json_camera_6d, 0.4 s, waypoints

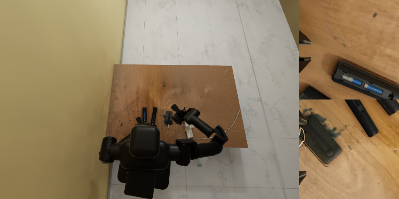R 261 159 1356, -23 6 97, 71 -67 21, 71. L -73 311 1399, -9 13 99, 91 -39 13, 20. Camera 1509, -1 -30 -95
{"right": {"position": [0.261, 0.159, 1.356], "rotation": [-0.662, -0.741, -0.113, 0.712, -0.669, 0.213], "gripper": 0.071}, "left": {"position": [-0.073, 0.311, 1.399], "rotation": [-0.402, -0.912, 0.081, 0.912, -0.390, 0.131], "gripper": 0.020}}

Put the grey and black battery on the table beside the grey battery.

{"right": {"position": [0.261, 0.159, 1.356], "rotation": [-0.662, -0.741, -0.113, 0.712, -0.669, 0.213], "gripper": 0.072}, "left": {"position": [0.017, 0.279, 1.409], "rotation": [0.079, -0.990, 0.119, 0.997, 0.076, -0.024], "gripper": 0.020}}
